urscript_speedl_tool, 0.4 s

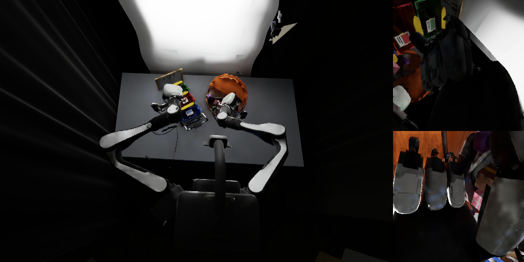R 269 1130 516, 39 92 -2, -5 0 -100, 18, tips 32 96 74, 33 52 79, 25 75 10, 40 75 -2, 55 74 -17. L -106 982 481, 39 92 6, -14 -1 99, 42, tips 33 -108 71, 35 -40 73, 16 -73 11, 30 -72 -4, 44 -72 -18. Camera 1192, 1 95 31, 100 -2 0

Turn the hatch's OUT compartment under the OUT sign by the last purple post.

speedl(in_tool([-0.043, 0.027, -0.019, 0.11, 0.00, -0.25]), a=5) # right
rq_move(255) # right
set_thumb([0.000, 0.000, 0.000]) # right
set_index([0.000, 0.000, 0.000]) # right
set_middle([0.000, 0.000, 0.000]) # right
set_ring([0.000, 0.000, 0.000]) # right
set_little([0.000, 0.000, 0.000]) # right
speedl(in_tool([0.000, 0.000, 0.000, 0.00, 0.00, 0.00]), a=5) # left
rq_move(127) # left
set_thumb([0.000, 0.000, 0.000]) # left
set_index([0.000, 0.000, 0.000]) # left
set_middle([0.000, 0.000, 0.000]) # left
set_ring([0.000, 0.000, 0.000]) # left
set_little([0.000, 0.000, 0.000]) # left
